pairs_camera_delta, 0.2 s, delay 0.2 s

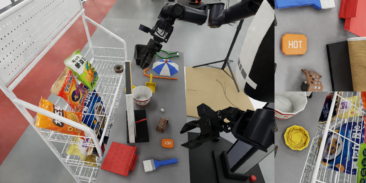R 32 -146 1019, -48 83 29, -28 -46 84, 24. L 202 215 780, -63 49 60, 11 -71 70, 63. Camera 763, -1 -70 -71

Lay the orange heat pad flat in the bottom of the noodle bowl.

R: position x=+0 y=-12 z=+16 rotation rx=+1.5 ry=+2.7 rz=+1.0 grip=+1 | L: position x=+0 y=+0 z=+0 grip=-1
